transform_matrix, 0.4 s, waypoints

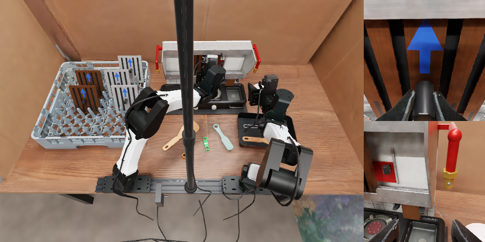R 373 -291 242, 97 18 -15, 18 -98 -1, 42. L 481 -91 234, 97 1 -23, 0 -100 -2, 16. Camera -196 12 880, 52 1 -86, 1 -100 -1
right matrix: 0.153 0.180 0.972 0.373 0.021 -0.984 0.179 -0.291 0.988 -0.007 -0.154 0.242; gripper: 0.042
left matrix: 0.231 0.002 0.973 0.481 -0.021 -1.000 0.007 -0.091 0.973 -0.022 -0.231 0.234; gripper: 0.016

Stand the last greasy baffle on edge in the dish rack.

right matrix: 0.149 0.182 0.972 0.373 0.024 -0.983 0.180 -0.291 0.989 -0.003 -0.151 0.241
left matrix: 0.216 0.001 0.976 0.480 -0.006 -1.000 0.003 -0.090 0.976 -0.006 -0.216 0.246; gripper: 0.000
